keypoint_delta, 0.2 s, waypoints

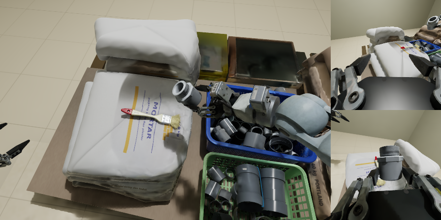R 78 503 371, -74 44 51, 41 -30 86, 61. L -426 516 256, 50 28 82, 85 0 -52, 101. Camera 1036, 0 84 54, 100 0 0

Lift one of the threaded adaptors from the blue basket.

R494491497515484534479508463
